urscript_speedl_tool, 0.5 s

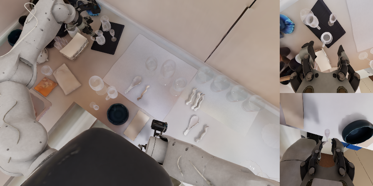R 69 868 -39, -1 100 -1, 96 1 -26, 31. L -253 819 570, 35 91 20, 50 -1 -86, 71. Camera 955, 0 97 26, 100 0 0

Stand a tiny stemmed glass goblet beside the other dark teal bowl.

speedl(in_tool([0.000, 0.001, 0.009, 0.00, 0.00, 0.00]), a=5) # right
rq_move(226) # right
speedl(in_tool([0.000, 0.000, 0.000, 0.00, 0.00, 0.00]), a=5) # left
rq_move(103) # left
